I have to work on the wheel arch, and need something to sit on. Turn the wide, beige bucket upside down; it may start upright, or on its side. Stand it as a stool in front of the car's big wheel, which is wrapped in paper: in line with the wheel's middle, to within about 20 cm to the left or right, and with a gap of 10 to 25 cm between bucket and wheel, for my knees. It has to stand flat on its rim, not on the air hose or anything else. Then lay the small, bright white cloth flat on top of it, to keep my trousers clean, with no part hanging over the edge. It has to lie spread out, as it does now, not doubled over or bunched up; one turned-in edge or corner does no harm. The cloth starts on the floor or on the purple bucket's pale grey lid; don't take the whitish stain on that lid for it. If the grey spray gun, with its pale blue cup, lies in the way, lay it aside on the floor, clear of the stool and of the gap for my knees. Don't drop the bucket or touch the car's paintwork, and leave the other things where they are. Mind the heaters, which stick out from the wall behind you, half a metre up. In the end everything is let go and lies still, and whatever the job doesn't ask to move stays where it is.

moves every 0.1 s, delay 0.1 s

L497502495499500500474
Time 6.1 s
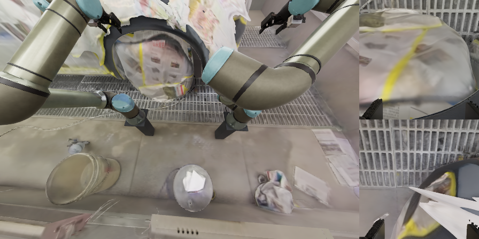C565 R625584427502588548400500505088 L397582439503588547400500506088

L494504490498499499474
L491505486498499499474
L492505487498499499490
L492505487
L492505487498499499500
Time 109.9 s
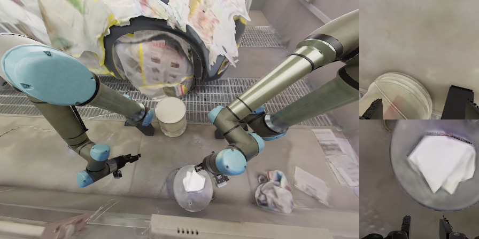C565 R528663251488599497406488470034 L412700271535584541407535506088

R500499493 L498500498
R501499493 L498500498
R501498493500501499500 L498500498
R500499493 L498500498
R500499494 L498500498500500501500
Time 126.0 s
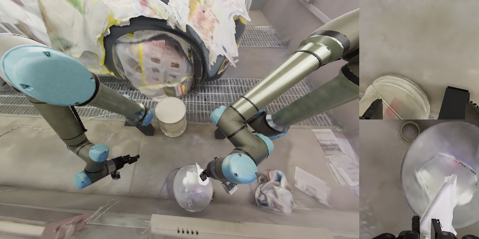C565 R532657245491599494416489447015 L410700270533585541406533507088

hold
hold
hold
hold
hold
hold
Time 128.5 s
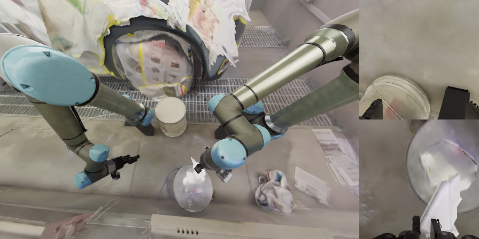C565 R525650255493600495424491436014 L410700270533585541406533507088

R490498513500495500490
R490500513501495499490
R491501513500495499490
R491500513501495499490
R491500514500495499490
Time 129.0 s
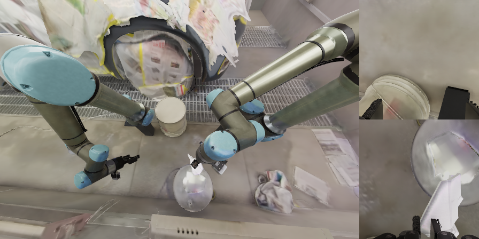C565 R521649260494600495429492430014 L410700270533585541406533507088

R491500513501495499490
R490502513500495500490
R490504512500495500490
R490505513500495500490
R491506513500495499490
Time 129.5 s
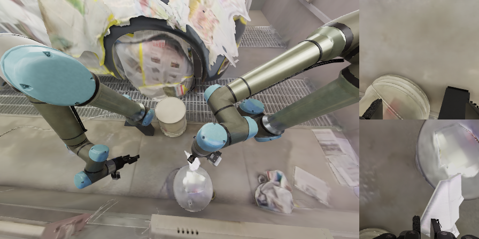C565 R516649266495600495435492425014 L410700270533585541406533507088

R491506513500495499490
R490506512500495499490
R491506512501494499490
R492504510501495500490
R492505510500496500490
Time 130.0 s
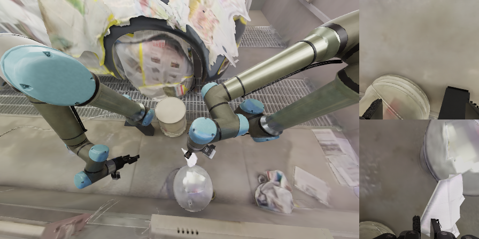C565 R512652272496600495441494419014 L410700270533585541406533507088

R491506510500496500490
R491508512500495499490
R491508512500494499490
R490507512500494499490
R490508511500495500490
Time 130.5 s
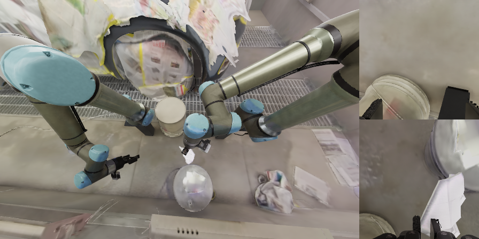C565 R508654277497600495448494415014 L410700270533585541406533507088

R490508511500495500490
R492506509500496500490
R493507509500495499490
R492507509500495499490
R489508511500494500490
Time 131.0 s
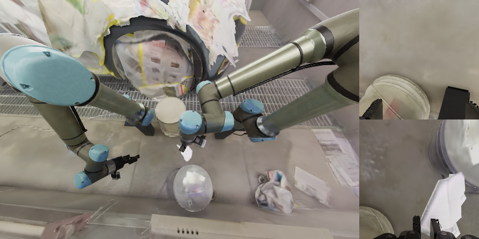C565 R505658281498600495454494411014 L410700270533585541406533507088

R489508511499494500490
R490508511499494500490
R491509511500494499490
R491509511500494499490
R493506507500496500490
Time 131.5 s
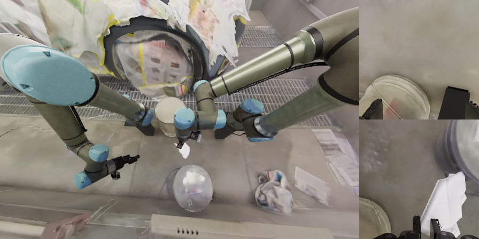C565 R500661286499600494463494407013 L410700270533585541406533507088

R493505507500496500490
R492506508500495500490
R490508511500493499490
R489508511499493500490
R489508511499494500490
